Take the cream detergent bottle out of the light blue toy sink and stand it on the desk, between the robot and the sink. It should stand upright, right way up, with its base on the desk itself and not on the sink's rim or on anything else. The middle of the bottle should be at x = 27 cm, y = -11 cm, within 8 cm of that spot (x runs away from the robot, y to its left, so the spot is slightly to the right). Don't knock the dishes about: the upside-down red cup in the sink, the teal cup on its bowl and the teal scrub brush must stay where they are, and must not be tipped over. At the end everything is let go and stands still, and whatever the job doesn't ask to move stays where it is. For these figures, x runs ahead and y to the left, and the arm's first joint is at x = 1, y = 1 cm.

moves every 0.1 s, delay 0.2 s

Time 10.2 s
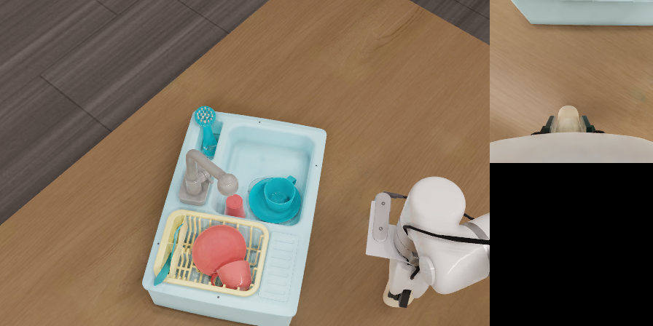C557 R566785369500600501519499598029e602667287

hold
hold
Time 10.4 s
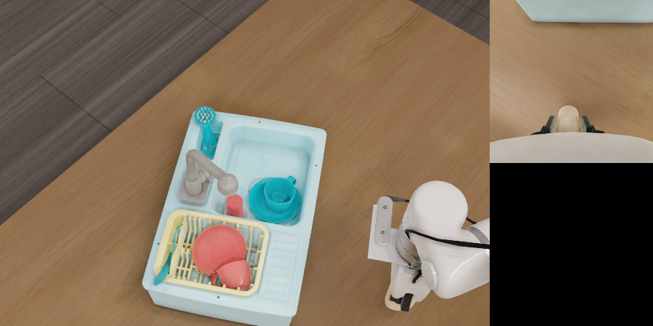C557 R567785369500600501519500598029e603667286

hold
R499506500500501501490e498499505
R498520501500500503490e495496516
R501531498500500504490e492495525
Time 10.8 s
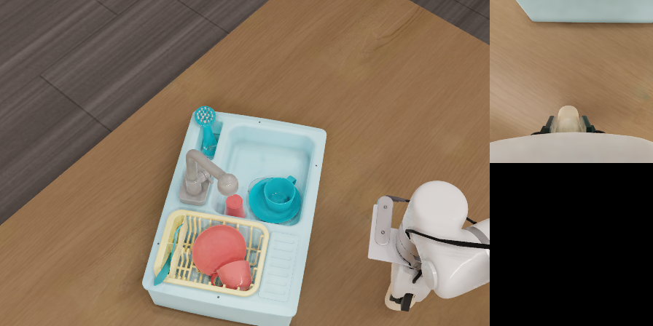C557 R566786370499600502519499598029e602666287

R504528494e493496521
R503515494e496498511
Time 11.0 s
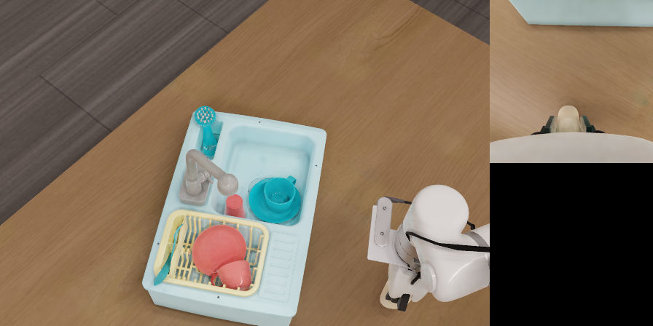C557 R565792371495600503519498598029e601666291

R501504498
hold
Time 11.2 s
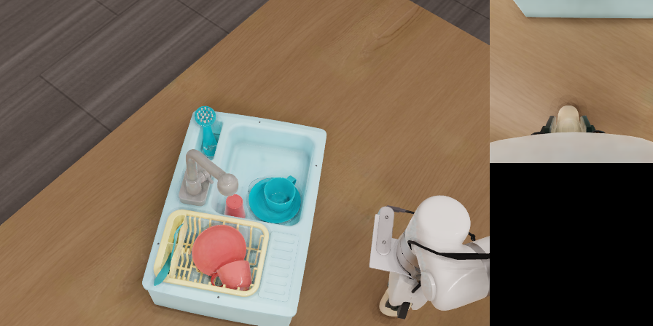C557 R566795369495600502519499598029e600665294

hold
hold
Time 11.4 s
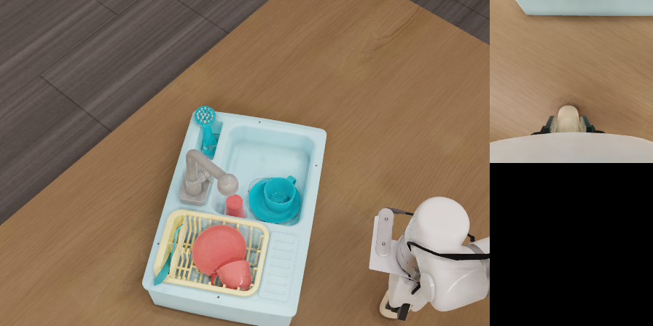C557 R566795369495600502519499598029e600665295

R500501500
R500502500
R500503500
R500504499
R500503499
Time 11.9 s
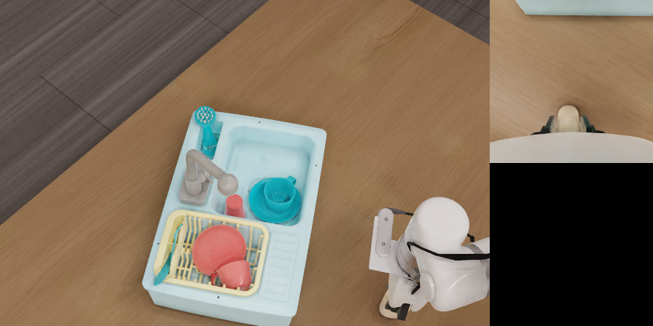C557 R566796369495600502519499598029e600665295

R500503499
R500503500
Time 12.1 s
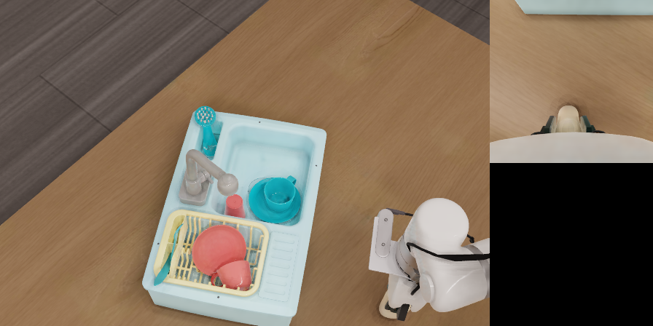C557 R566796369495600501519499598029e599665296

R500504499
R500503499
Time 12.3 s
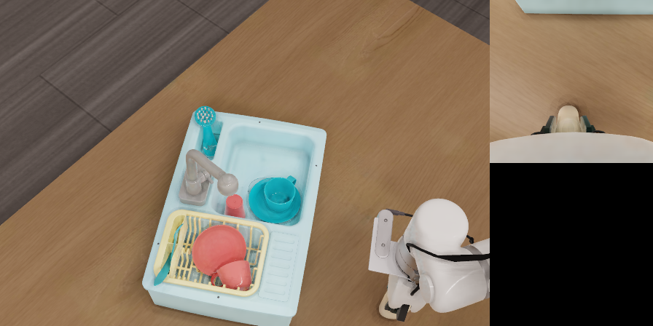C557 R566797369495600502519499598029e599665296

R500503499
R500503500
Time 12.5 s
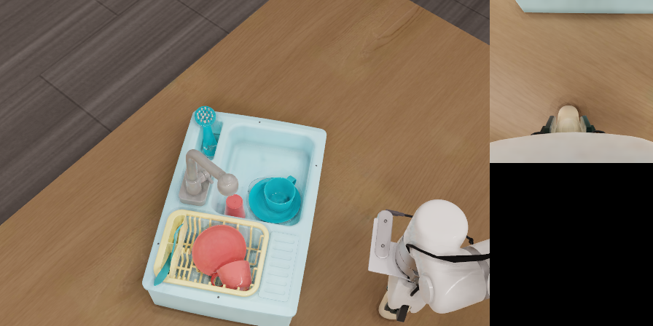C557 R566798369495600502519499598029e599665297

R500500500
R500500500
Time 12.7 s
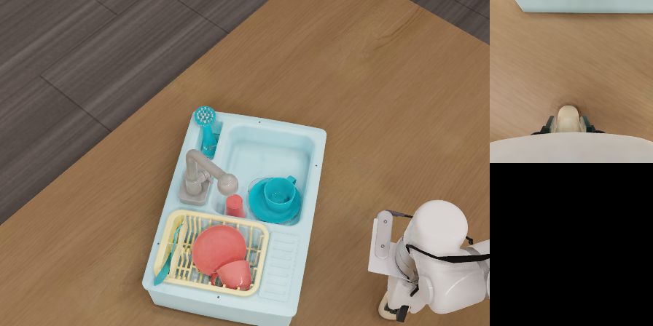C557 R566798370495600502519499598029e599665297

hold
R500500500
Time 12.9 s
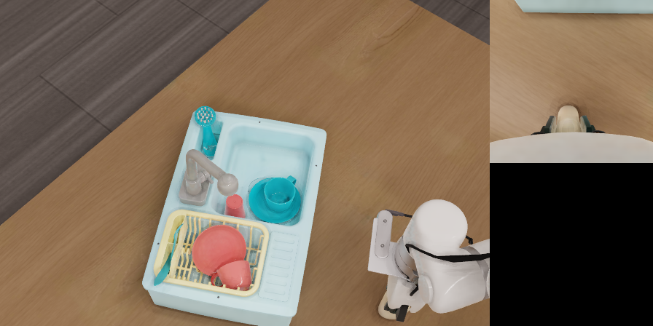C557 R566798369495600502519499598029e599665297

R500499499
hold
hold
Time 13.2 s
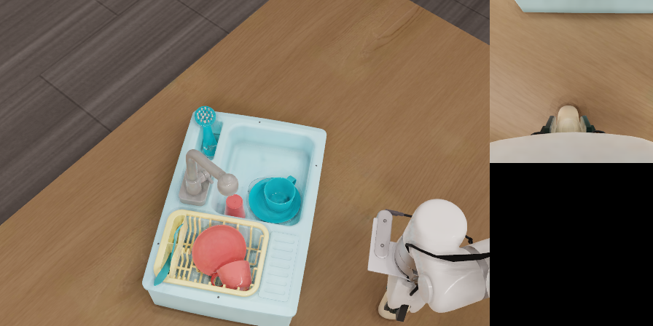C557 R566798369495600501519500598029e599665297

hold
R500500500501500500524
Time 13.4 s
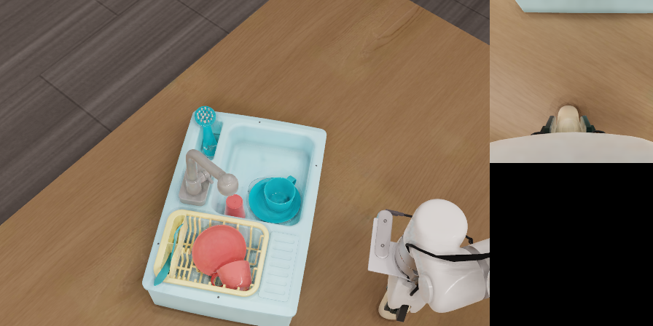C557 R566797369495600501519500598029e599665297

R500500500501500500525
R500500500500500500521
R500499500500500500506
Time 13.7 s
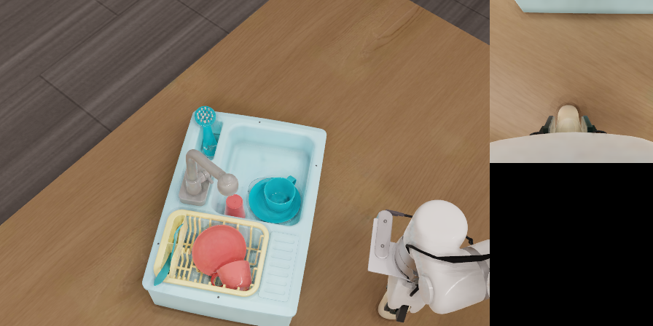C557 R566797369495600502519499598046e599665297

hold
hold
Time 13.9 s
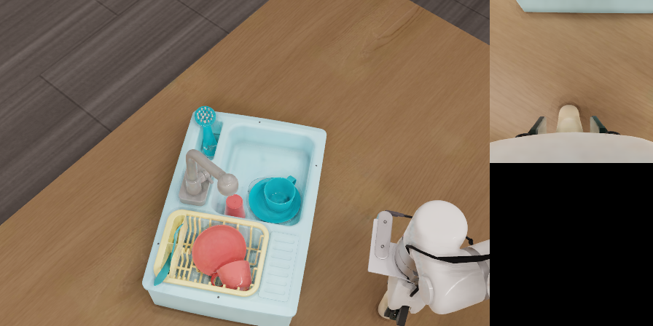C557 R566797369495600502519499598052e599665297

hold
R500488500500500500537
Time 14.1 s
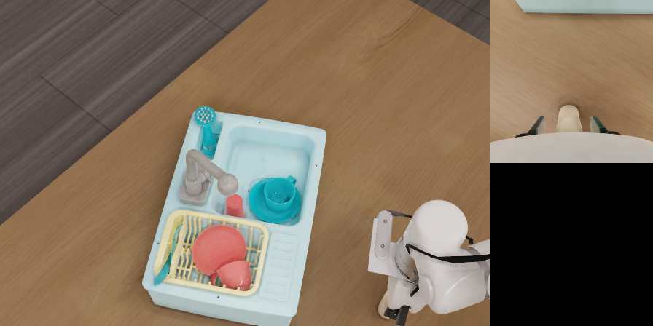C557 R566797369495600502519499598052e599665297

R500475500500500500537
R498458505502500501526
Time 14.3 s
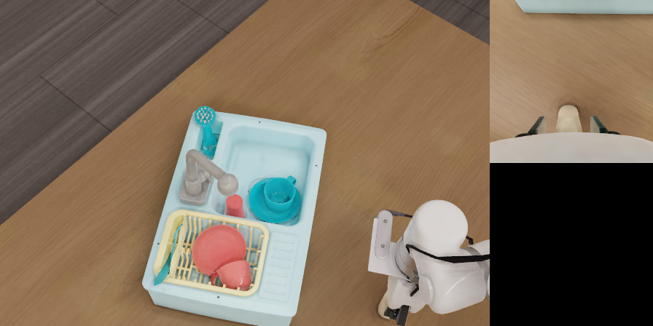C557 R567796368496600500519501598063e600665294

R498449504502500501508
R498450507503500501500
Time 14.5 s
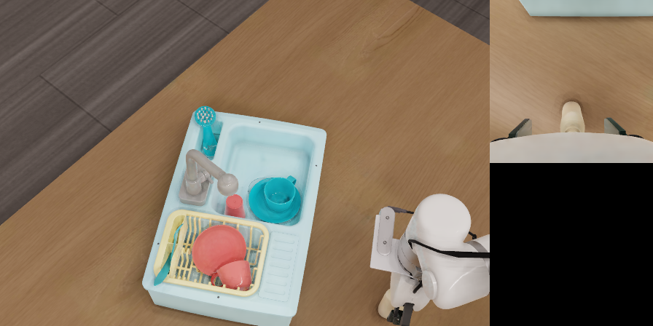C557 R567789367496600499519502598088e603667287

R498456507503500501500
R498475504
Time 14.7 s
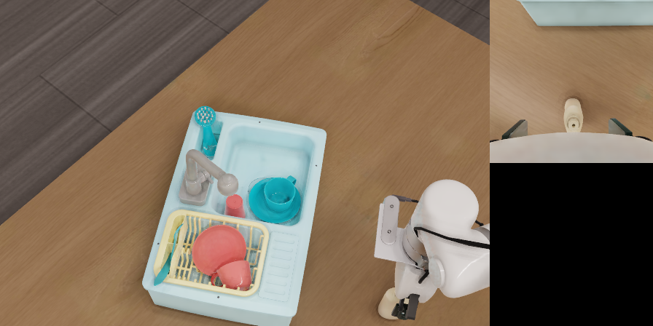C557 R567779368496600500519501598089e606669280

R498491504
hold
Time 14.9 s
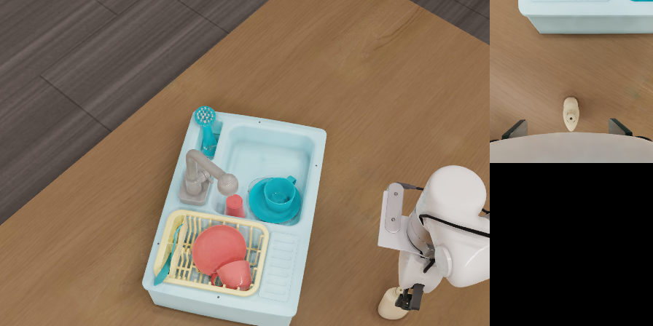C557 R566772369495600502520499598089e607670277

hold
hold
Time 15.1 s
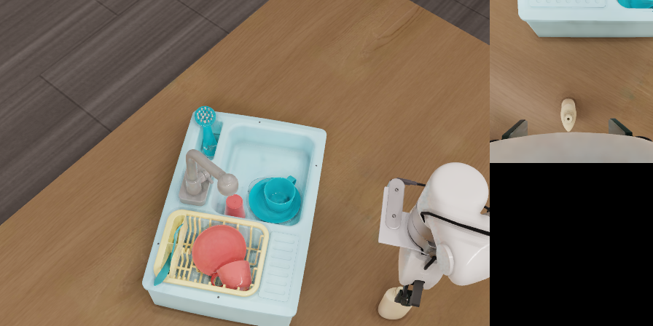C557 R566772369495600502519499598089e607670276

hold
hold
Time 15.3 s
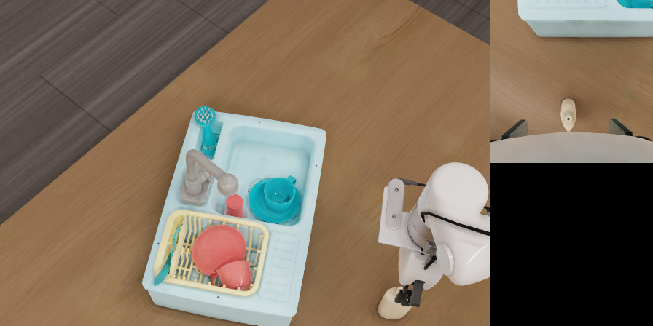C557 R566772369495600502519499598089e607670276

hold
hold
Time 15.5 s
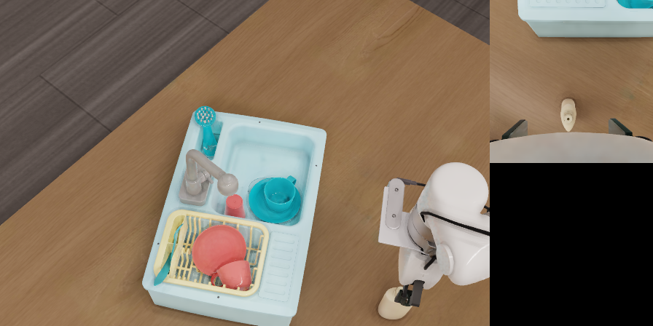C557 R566772369495600502519499598089e607670276

hold
hold
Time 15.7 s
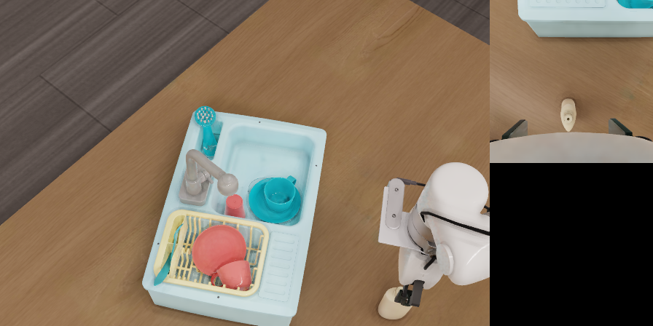C557 R566772369495600502519499598089e607670276

hold
hold
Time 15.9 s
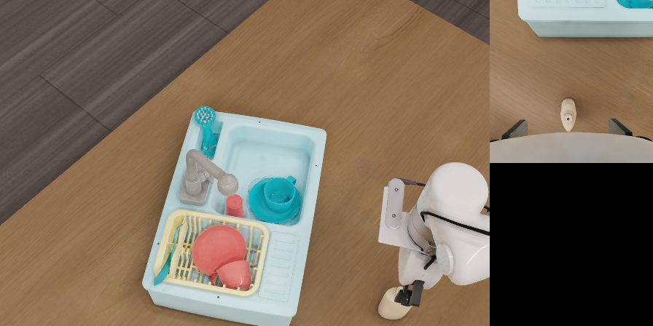C557 R566772369495600502519499598089e607670276

hold
hold
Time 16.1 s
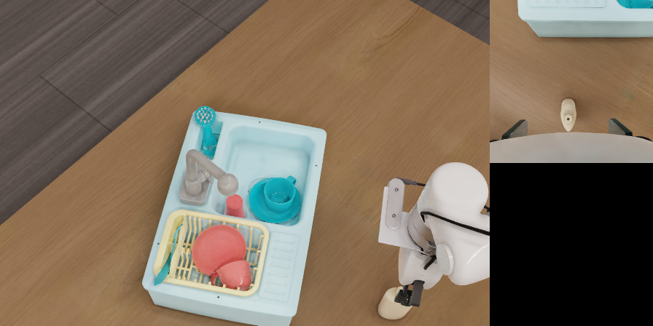C557 R566772369495600502519499598089e607670276

done
